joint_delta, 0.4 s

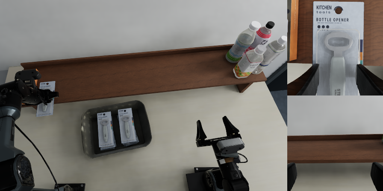R joints 4 2 0 2 4 0, 190 -290 242, 100 6 1, 6 -100 -3, 100. L joints 18 95 -76 -3 56 11, 382 374 196, 36 3 -93, 4 -100 -1, 46. Camera -3 9 902, 45 -7 -89, -11 -99 2

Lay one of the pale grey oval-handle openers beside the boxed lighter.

L505506479492510516494
